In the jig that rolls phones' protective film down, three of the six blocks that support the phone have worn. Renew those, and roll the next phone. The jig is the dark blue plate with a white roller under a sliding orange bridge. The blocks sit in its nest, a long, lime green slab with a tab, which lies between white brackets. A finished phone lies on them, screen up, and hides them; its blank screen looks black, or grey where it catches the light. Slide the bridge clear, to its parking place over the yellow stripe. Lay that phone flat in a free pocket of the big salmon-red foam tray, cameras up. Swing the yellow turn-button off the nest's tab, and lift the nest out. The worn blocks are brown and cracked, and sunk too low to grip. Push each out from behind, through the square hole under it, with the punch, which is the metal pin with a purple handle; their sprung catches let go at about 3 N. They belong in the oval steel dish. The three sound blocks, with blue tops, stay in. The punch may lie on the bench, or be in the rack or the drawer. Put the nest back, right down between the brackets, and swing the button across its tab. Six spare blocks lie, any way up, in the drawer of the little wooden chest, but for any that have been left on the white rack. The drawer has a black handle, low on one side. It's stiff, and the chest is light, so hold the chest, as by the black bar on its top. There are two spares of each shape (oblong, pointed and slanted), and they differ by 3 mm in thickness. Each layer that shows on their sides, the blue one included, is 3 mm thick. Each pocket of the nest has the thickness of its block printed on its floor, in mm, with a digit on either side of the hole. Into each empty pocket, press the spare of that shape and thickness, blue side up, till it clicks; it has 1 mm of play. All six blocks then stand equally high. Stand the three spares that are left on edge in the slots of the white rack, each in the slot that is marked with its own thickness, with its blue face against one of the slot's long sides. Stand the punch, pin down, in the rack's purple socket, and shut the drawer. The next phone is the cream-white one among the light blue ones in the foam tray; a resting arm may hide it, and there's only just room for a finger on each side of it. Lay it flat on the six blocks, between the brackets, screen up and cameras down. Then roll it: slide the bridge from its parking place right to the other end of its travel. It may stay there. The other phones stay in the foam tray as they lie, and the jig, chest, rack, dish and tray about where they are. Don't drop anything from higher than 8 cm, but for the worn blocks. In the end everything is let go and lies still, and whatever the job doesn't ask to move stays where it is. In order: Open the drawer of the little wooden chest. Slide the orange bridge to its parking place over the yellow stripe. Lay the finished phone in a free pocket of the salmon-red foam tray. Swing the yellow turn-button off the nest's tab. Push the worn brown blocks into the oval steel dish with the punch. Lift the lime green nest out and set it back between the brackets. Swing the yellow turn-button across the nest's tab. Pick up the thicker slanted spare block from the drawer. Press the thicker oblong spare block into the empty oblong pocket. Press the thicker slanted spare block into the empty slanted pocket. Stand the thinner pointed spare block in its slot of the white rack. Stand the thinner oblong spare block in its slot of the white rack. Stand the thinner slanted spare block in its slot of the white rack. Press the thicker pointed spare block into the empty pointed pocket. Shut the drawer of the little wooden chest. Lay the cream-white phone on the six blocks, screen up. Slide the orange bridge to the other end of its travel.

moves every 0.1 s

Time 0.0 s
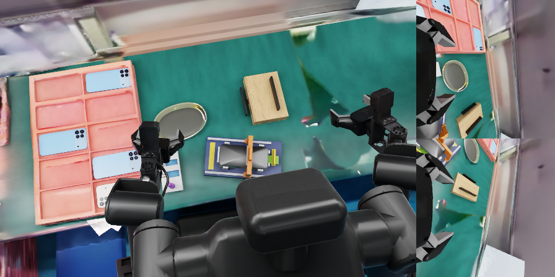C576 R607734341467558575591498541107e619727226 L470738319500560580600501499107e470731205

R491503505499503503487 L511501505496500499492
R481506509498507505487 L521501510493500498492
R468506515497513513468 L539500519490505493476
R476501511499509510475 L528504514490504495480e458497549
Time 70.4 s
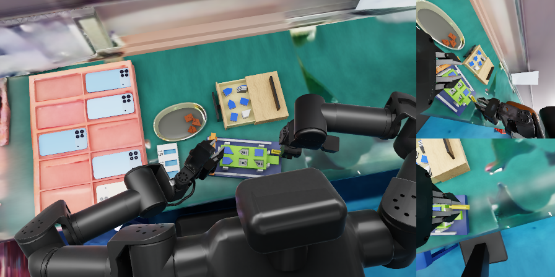C576 R571778310499600499487499401017e632692301 L515757311553558562575503434029e418697234

R503500503 L535519552498520508500e534541547
R503500502 L534520553497519509505
R502500502e500486508 L532526551495519511505
R502499502e499483510 L532528549494518512500
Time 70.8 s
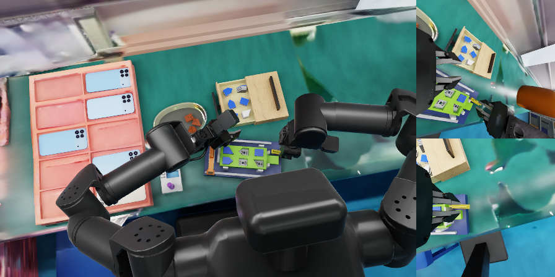C576 R571778310499600499487499401017e632690303 L530768330560570539551505414033e434708258

R504499504 L530531548493517515500
L525527542492515515506
R500501498 L520523537492512514506
Re497482510 L511517527494507510496
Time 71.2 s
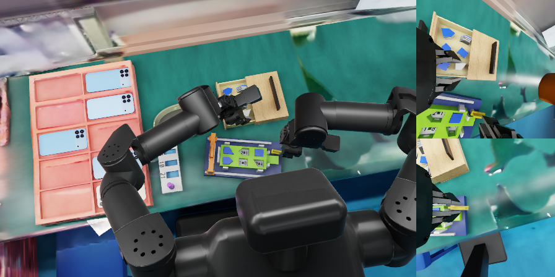C576 R571778310499600499487499401017e632688304 L540779345552584517531501405037e454706281

Re497479512 L507511518496504507500
R503499504 L501507509498501504500
L501501504
L499501501
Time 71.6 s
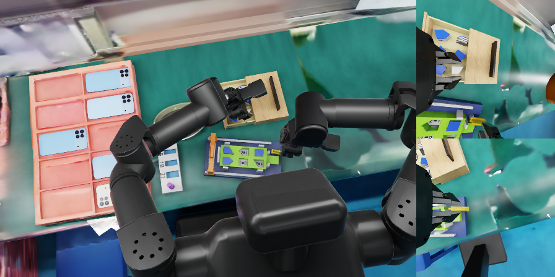C576 R572778311499600500487499401017e632684306 L541781348548586514529499404032e461704285

hold
hold
hold
hold
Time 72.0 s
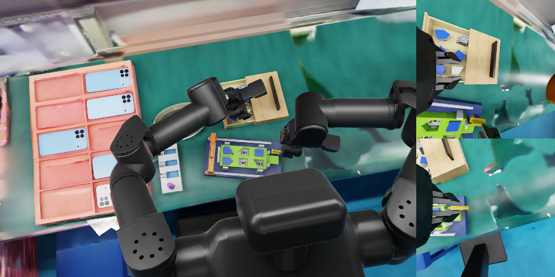C576 R572778311499600499487499401017e632684306 L541781348548587514529499404032e461704285

hold
hold
hold
R499507499 L500507500
R498514497500502500500 L501515500
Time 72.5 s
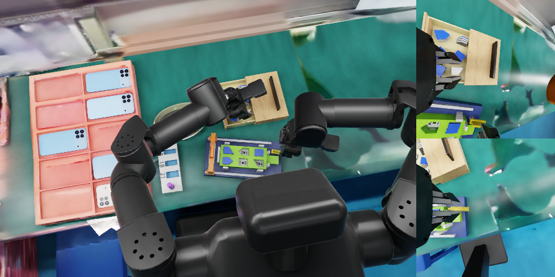C576 R571779312499600500486500401017e631684306 L541782349548587515530500404032e461704285

R500516495500502499495 L501520498
R501516496499501499495e495500503 L501520497
R500510496499507500495e498500501 L500514498
R501503497500515500500 L500509498
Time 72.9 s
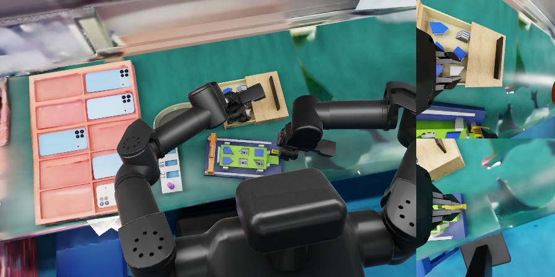C576 R571784310499600500478500402011e630686306 L541789349548587515530500405032e464706284

R499502494500524500500 L501504499
R499502491499529500500 L501502499
R498502491499531500500
R498502492499531500500
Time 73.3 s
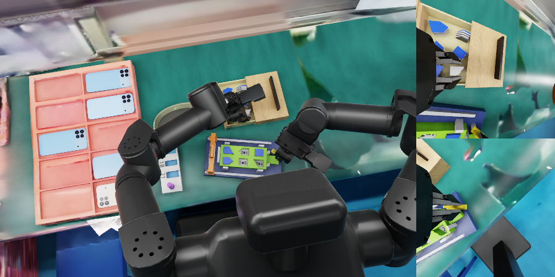C576 R569784308499600501440500420011e634690301 L541789349548587514530500405032e464706284

R497503492499531500500
R497502492499531500500
R496502491499530500500
R495501492499530500500
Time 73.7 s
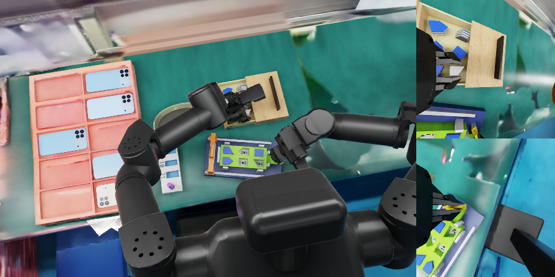C576 R567784306500600501410500456011e639693295 L541790348548587514529500404032e464706284

R494501492499531500500
R493501493499531501500
R493501494499529501500
R493501495499529500500
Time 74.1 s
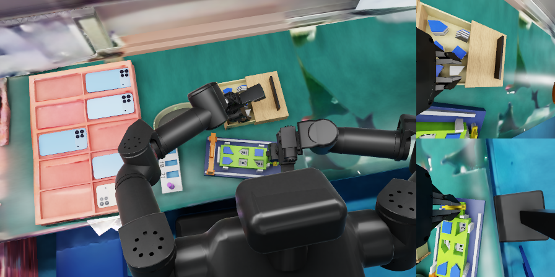C576 R564784305500600501400500501011e642697290 L541790348548587514529500404032e464706284

R494501496499522500500e501514485
R495500495499514501500e500512488
R496500496499507501500
R496500497
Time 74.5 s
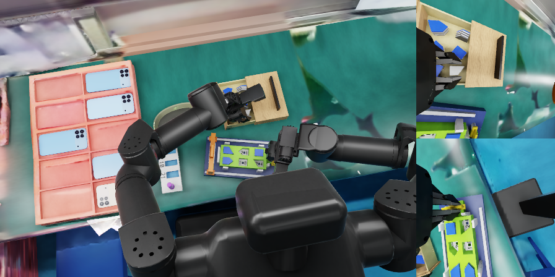C576 R564784305501600500402501519011e642701286 L541790348548587514529500404032e464706284

R495500497 L500500500500500500480
R495500497 L500500500500500500480
R495500497 L500500500500500500487
R495500497 L500500500500500500488
R496500497 L500500500500500500488
R496500497
R495500497
R495500497
R496500497
R496500497
R495500497
R495500497
R496500497
R496500497
R497499498500493502500 L497499499
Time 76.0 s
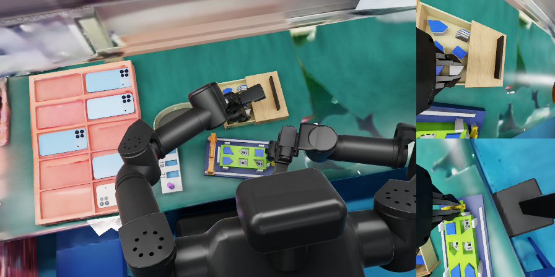C576 R563784305501600500402501518011e642701286 L542789348548587514529500404025e464706284

R499499498500486501500 L493498499
R501493500500488501500 L492496499
R502488502500493500500 L494494499
R502486502500496500500 L498485501
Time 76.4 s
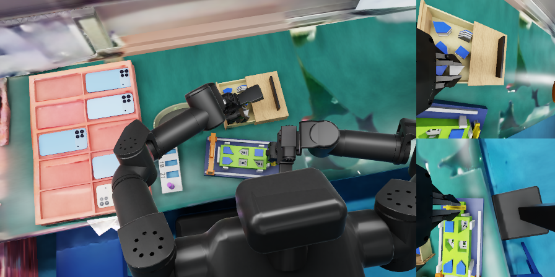C576 R563781304500600499400500503011e642699288 L540788347548587514529499404025e461706284

R500485502 L498477502
R501491502 L499476503
R501497501 L499479503
L499488502
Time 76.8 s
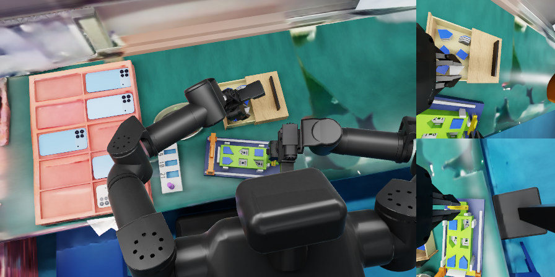C576 R563778305500600500400500503011e643697289 L540780347548587514529499404025e459703285

L499494503
L498499502
L498499502
L498499502
L498498501
L498499501
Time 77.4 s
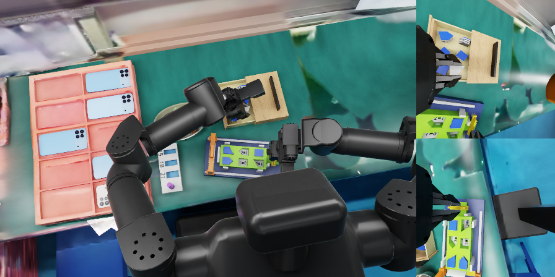C576 R564778305500600500400500502011e643697289 L539779348548587514529499404025e458703285

hold
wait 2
R496498508501495501505 L496491498500496497490
R492495516501490501505 L492483496499492493490
R484491536502481502508 L484470491496486486490
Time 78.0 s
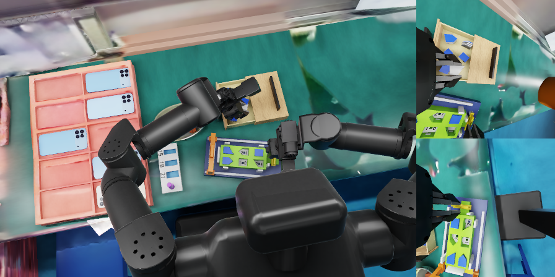C576 R562777308499600500401499490015e640696292 L537774347553583518537495407025e452704281

R477489549503472504506 L478458488494480480490
R475490559504469504509 L473453488493478477490
R475493560505468503506 L473453486491479476490
R475497561506468503509 L472456486490480475490
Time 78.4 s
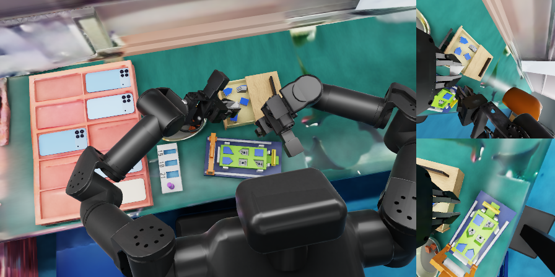C576 R551775330491600502417494445024e624691306 L527754341572564528558468425025e437708263

R474501560505468503506 L472458487489481474490e477511449
R475505558506469502509e443485524 L471462486488483473490e482509450
R475507556507469501506e448480519 L471463486487484473490
R478510546505472501500 L470467486485486473490
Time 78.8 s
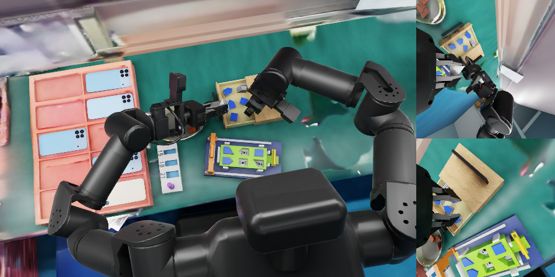C576 R541779351485599504448496415033e604686315 L516736336585537538553433448025e429709245

R481510543506474501500e461483510 L470470486485488472490
R488507531505482500500 L470474486485490472490
R495505517503491499500 L470476485484492472490
R498502508501497499500 L472480487485494474490
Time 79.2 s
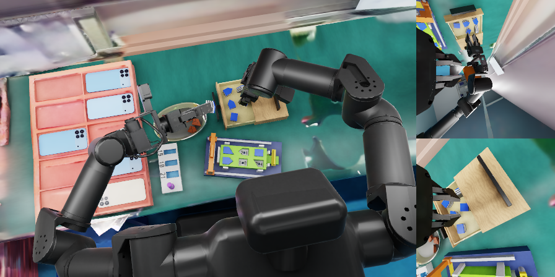C576 R537782361483598505468499405033e595682317 L504723330590508544522407471025e424707231

R499499503 L474484488486496476490e498498479
R498498502 L482490491490498483490e500501486
R498499501 L488495495493499489490
R498499501 L495498497497500494490
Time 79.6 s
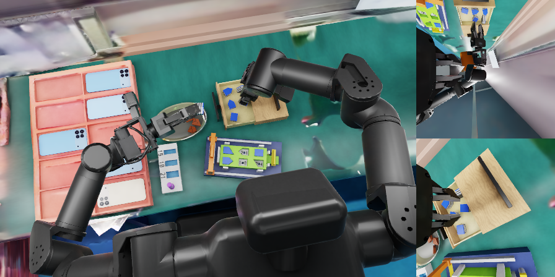C576 R537782361484599505468500405033e594682317 L498718327588493546501401484025e423706227

L498501499
hold
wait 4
R499502500
R499504500
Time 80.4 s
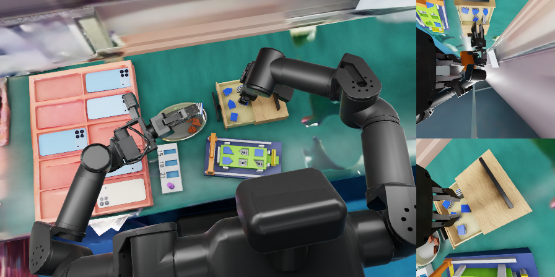C576 R536782362484598506468500405033e593682317 L497719327588493546500401484025e423706226

R499506499500499500500
R500506498
R501507498
R501507499
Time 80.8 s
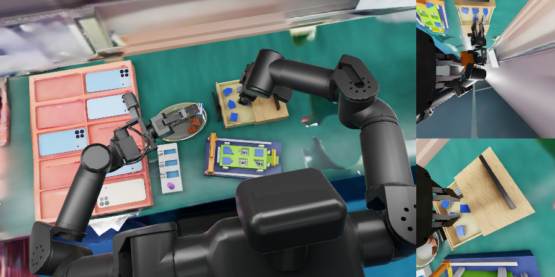C576 R536784362483598506469500405033e592682317 L497719327588492546500401484025e423706226

R500508498
R500506498
R500506498
R501506499
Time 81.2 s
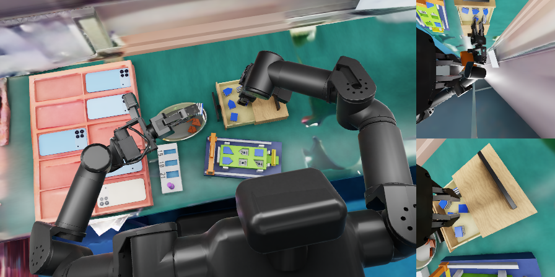C576 R536785362483598506469500405034e592683317 L497719327588492546500401484025e423706226

R501507498
R501506498
R500506498
R500507499
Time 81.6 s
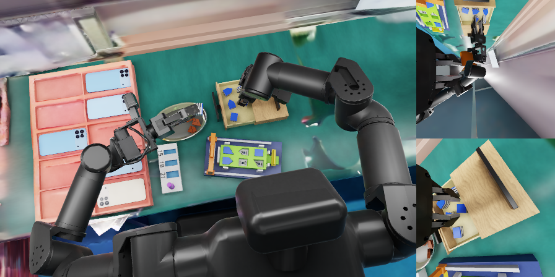C576 R536787362483598506469500405034e591684316 L497719327588492546500401484025e423706226

R501508499
R501506498
R501505498
R500506498e501508497
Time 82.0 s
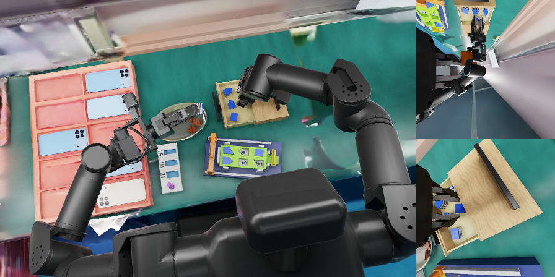C576 R536789362484598506469501405034e590685316 L497719327588492546500401484025e423706226

R501506498e501508497
R500505496
R501502499
hold
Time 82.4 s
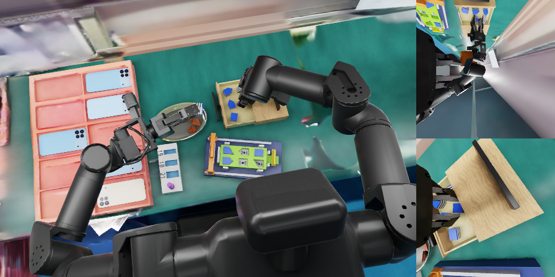C576 R536790362484598506469500405034e590687315 L497719327588492546500401484025e423706226

hold
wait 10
R500500500500500500479
R500500500500500500479
R500500500500500500485
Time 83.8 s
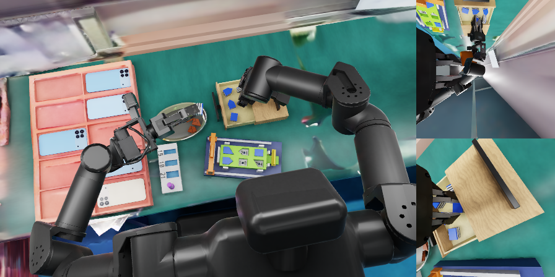C576 R536790362484598505469500405024e590687315 L497719327588492546500401484025e423706226

R500500500500500500489
R500500500500500500489
R500500500500500500489
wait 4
R496500499
R493499498
R492497498
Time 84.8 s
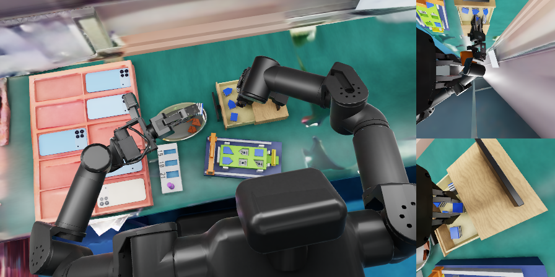C576 R534790361484599505469500405024e589687315 L497719327588492546500401484025e423706226

R494495499
R497487501
R498478502
R500475504
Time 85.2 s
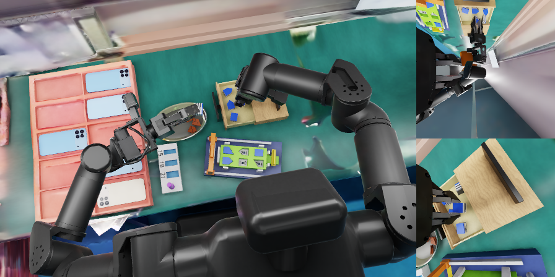C576 R533785360484599505469499405024e590685316 L497719327588492546500401484025e423706226

R501477504
R501486503
R501494503
R501499501
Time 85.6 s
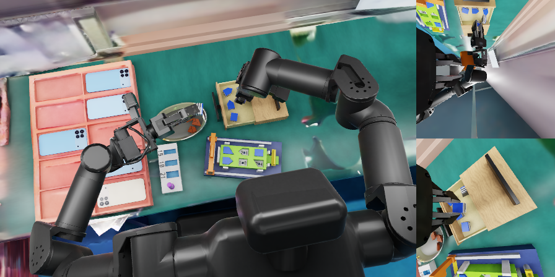C576 R533780361484599505469500405024e592682317 L497719327588492546500401484025e423706226

R501499502
R501499501
R501499501
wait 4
R500495490500498500490
R500491479
R499485461500495501490
R499482446500493501490
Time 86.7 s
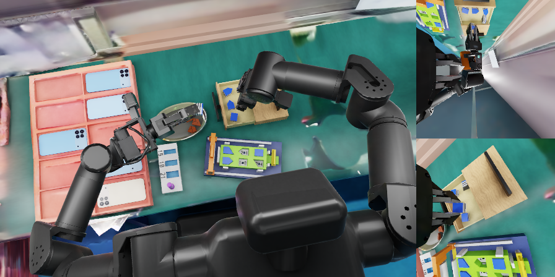C576 R534775350484598506473501404024e599682317 L497719327588492546500401484025e423706226

R499485437499492500490
R498487436499491501490
R498490436499491501490
R499493436499492500490e511505496
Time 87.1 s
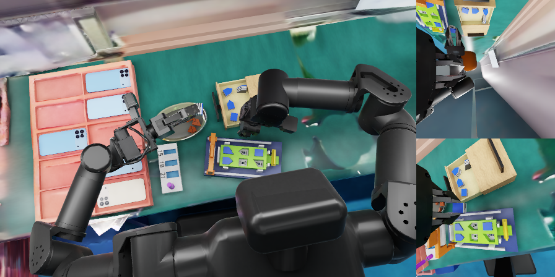C576 R534770324483599504484501401024e608686315 L497719327588492546500401484025e423706226

R498498436498492501490e506504497
R501503442499492500490
R501513457499495500490
R500521470499497500490
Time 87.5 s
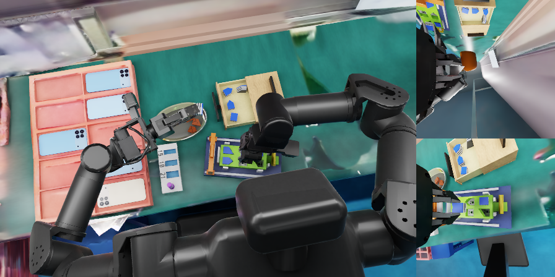C576 R534772305483598502493501400024e609689313 L497719327588492546500401484025e423706226

R500522484e496506498
R499521492e496503500
R500512499
R499504498
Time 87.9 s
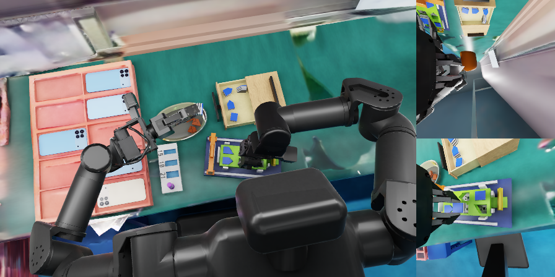C576 R534778302483599502494501400024e609690313 L497719327588492546500401484025e423706226

R498501497
R499501498
R499501498
R499501498
R499501498
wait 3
R500503500
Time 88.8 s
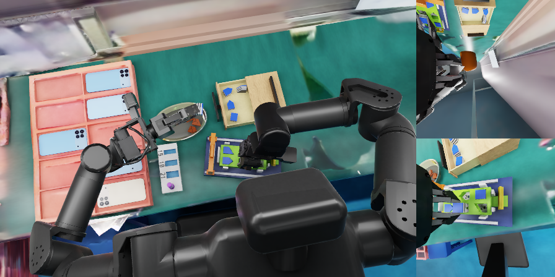C576 R534778302483598501494500400024e608691312 L497719327588492546500401484025e423706226

R500505500
R500505499
R500505499499499499490
R500506500
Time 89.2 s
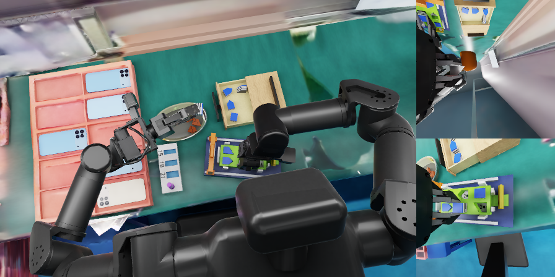C576 R534780301483599500494500400024e608691312 L497719327588492546500401484025e423706226

R501504501
R501504500
R500505500
R500504500
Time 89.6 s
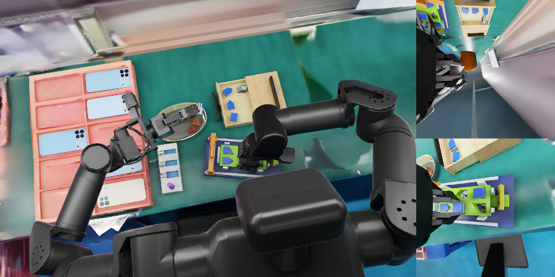C576 R534782302483599501494500400024e607692312 L497719327588492546500401484025e423706226

R501504500
R501505500
R501504500
hold
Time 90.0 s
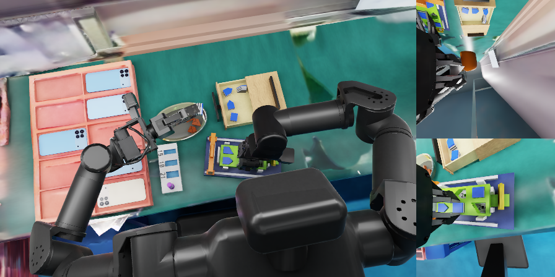C576 R534783302483599500494499400025e607692312 L497719327588492546500401484025e423706226

hold
R500500500
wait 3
R500500500500500500514
R500500500500500500505
hold
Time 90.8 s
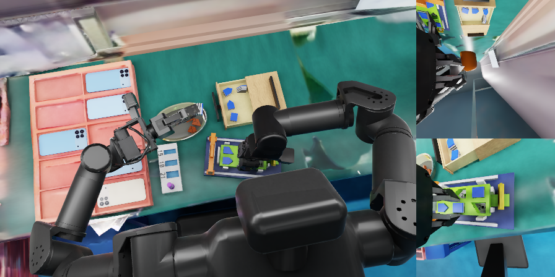C576 R534783302484599500494499400031e607692312 L497719327588492546500401484025e423706226

hold
hold
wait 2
R500493500
R499486500
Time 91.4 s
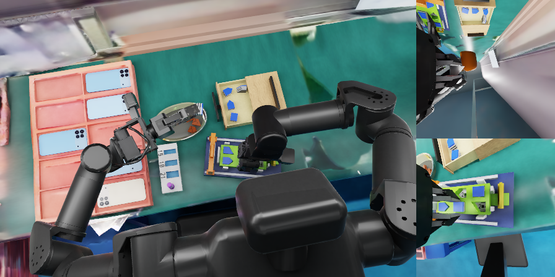C576 R534782301484599500494499400030e607692312 L497719327588492546500401484025e423706226

R498487503500500500491
R497492504501500500491
R498499502501500500483
R499504502500500500487
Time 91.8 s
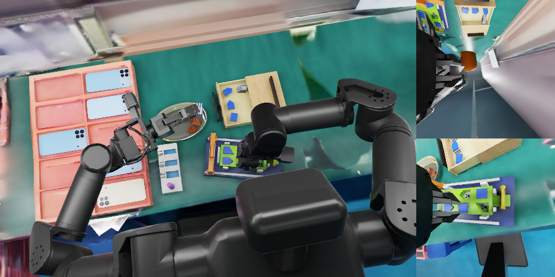C576 R533780302484599500495500400015e606691313 L497719327588492546500401484025e423706226

R502508500500500500492
R504509497499500499500
R504508496
R503507498
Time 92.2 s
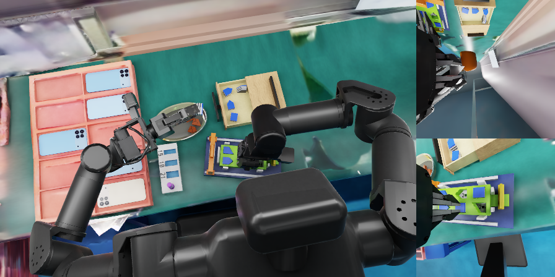C576 R534782301484599500494499400010e606692312 L497719327588492546500401484025e423706226

R501504499
R501503499
R501503499
R501503499
R501503499
R501503499
R501503499
R501503499
R500493500
R498483501501500501500
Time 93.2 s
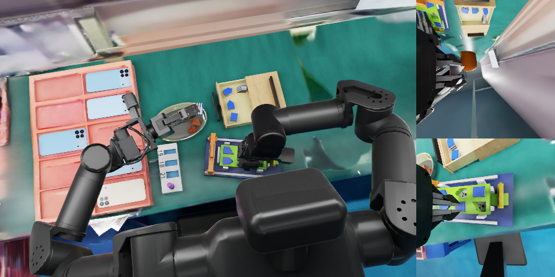C576 R534781301484599499494498400009e607692312 L497719327588492546500401484025e423706226

R493470506500503505505
R491464510499507509505
R487460517495514517509
R485459518491519523507
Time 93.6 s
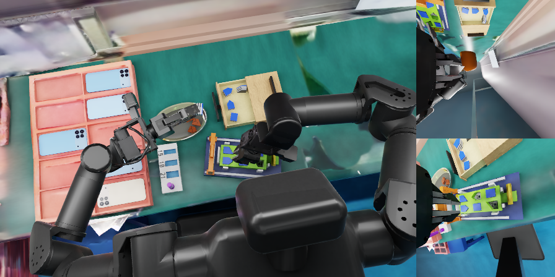C576 R528766304466594496481490402017e617688311 L497719327588492546500401484025e423706226

R487461520489521523509
R487464516487519523506
R487466518485518523507
R489468517483517523505
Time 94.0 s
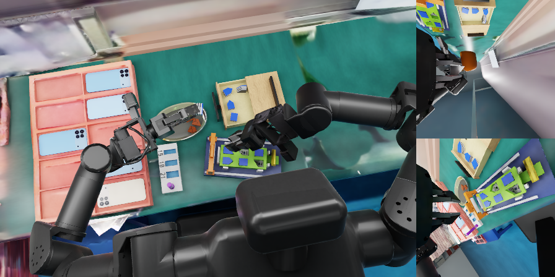C576 R521750311434575491465459416025e633687304 L497719327588492546500401484025e423706226

R489469518482516522507
R490470517481515522505
R489469518479513522507
R490471518478511521505
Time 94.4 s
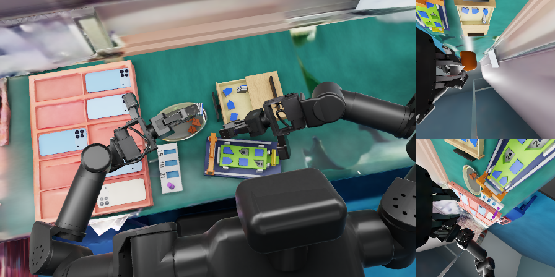C576 R516736317412545487470425441033e639690298 L497719327588492546500401484025e423706226

R489470520478510521505
R488470518477508521500
R488471516478505519500
R489474515480503517500
